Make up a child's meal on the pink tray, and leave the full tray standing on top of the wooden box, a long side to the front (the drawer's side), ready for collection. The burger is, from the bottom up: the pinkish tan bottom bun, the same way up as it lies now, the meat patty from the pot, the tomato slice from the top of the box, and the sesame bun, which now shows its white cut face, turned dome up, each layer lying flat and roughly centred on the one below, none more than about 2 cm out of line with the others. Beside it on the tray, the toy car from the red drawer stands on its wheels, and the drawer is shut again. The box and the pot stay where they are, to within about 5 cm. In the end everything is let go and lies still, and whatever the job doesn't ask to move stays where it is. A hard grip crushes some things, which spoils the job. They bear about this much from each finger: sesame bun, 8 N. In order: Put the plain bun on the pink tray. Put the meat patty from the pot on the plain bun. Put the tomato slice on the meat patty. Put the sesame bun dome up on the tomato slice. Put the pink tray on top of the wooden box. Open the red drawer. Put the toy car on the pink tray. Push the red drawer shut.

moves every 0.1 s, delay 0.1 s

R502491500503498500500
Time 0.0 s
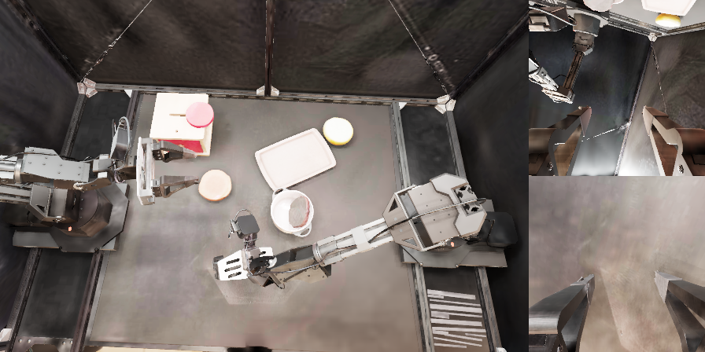C568 R472711275443580519581551530059 L461655318598508517482522596058

R504480500507496500500
R507462499512492500500
R507441497516488501500
R513434494518487501500
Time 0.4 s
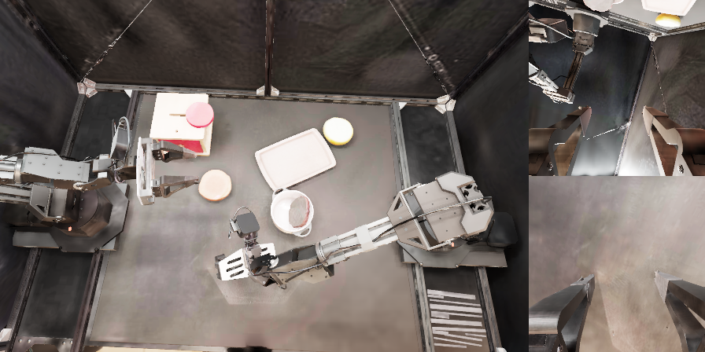C568 R474706277444579524581544539059 L461655318598508517482522596058

R517434494518487501500
R524438494518487499500
R529443496518487498500
R535449497518488497500
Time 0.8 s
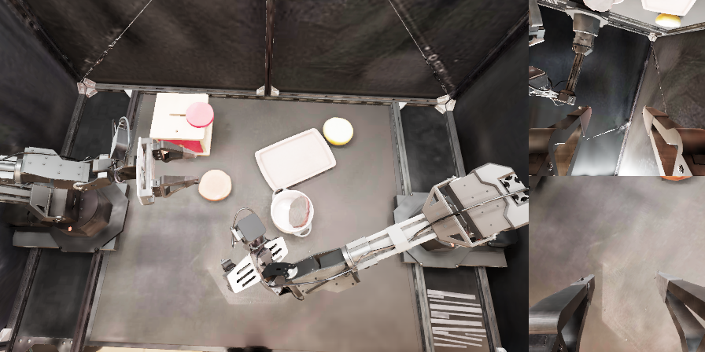C568 R481686276443575533574530561059 L461655318598508517482522596058

R537452496517488497500
R539454496517487496500
R540455497517487495500
R542455498518488495500
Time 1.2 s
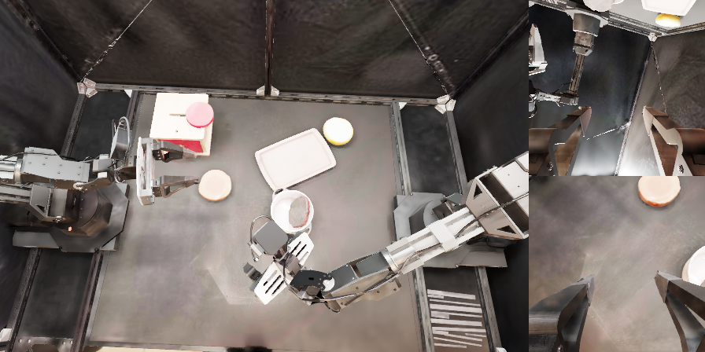C568 R494672275443572540564509576059 L461655318598508517482522596058

R543455497517488496500
R544455498517487496500
R544454498517486496500
R546454498516486496500
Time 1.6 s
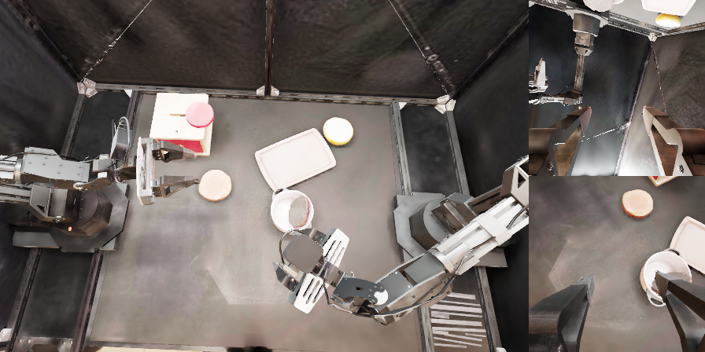C568 R509657275442567546551486585059 L461655318598508517482522596058

R546453498516486496500
R547453499516486496500
R548453499515485496500
R549453498513484497500
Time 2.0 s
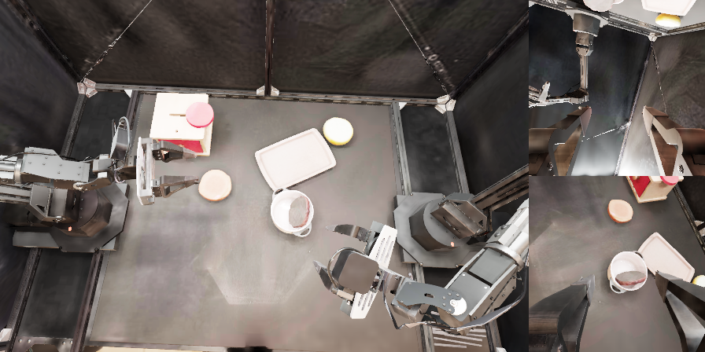C568 R525641274438562548532465588059 L461655318598508517482522596058

R549454498512484497500
R548454497510483498500
R547452497509482498500
R545451497506480498500
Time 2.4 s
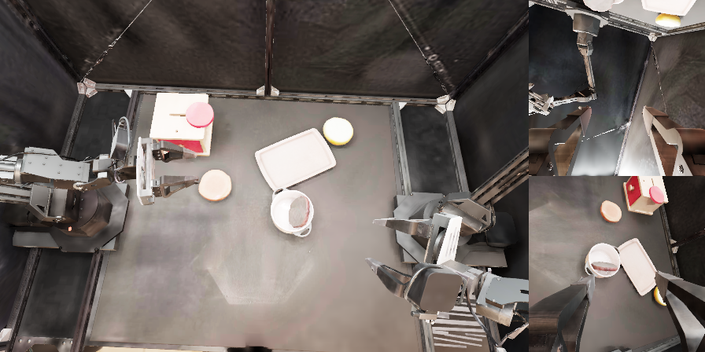C568 R543626273432560543510450586059 L461655318598508517482522596058

R545453496504479498500
R528469497501487499500
R512484496499495501500
R500493498
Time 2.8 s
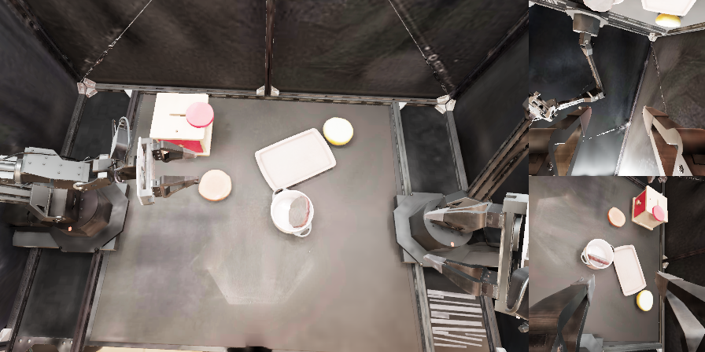C568 R556614273426560531490445583059 L461655318598508517482522596058

R499495497
R499496496
R498496496
R499497495
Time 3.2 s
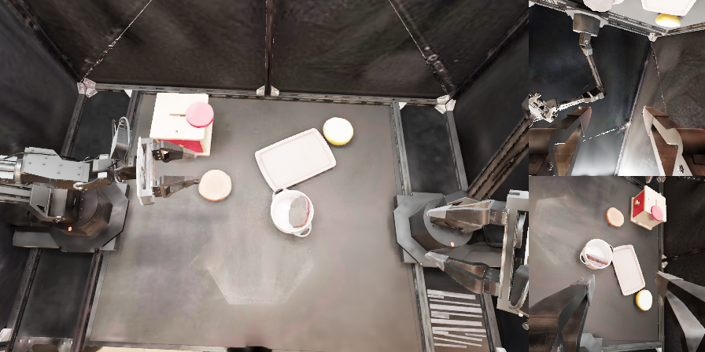C568 R556613273426560531491445583059 L461655318598508517482522596058

R499499496
R499499497
hold
hold
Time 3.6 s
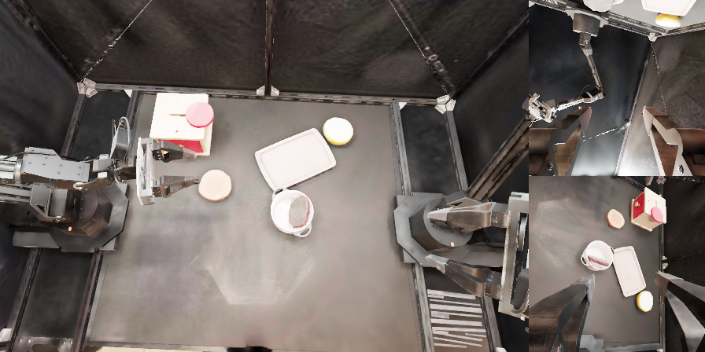C568 R556612272426559531491445583059 L461655318598508517482522596058

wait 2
R496505504502501497500 L499506500499499502500
R492510507504502494500 L498513501498498504500
R484519514506504488500 L497525501498496508500
R479526518507505483500 L496534501497495510500
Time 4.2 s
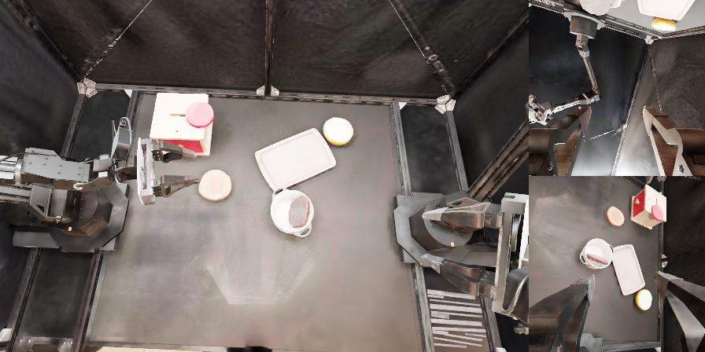C568 R554614273428562533490444582059 L461658319598511519479523595058

R483521516505504487500 L497528499497496508500
R483522515503503487500 L497527501497495509500
R481525515503502484500 L496530502498495512500
R482523516502503486500 L496526501498496510500
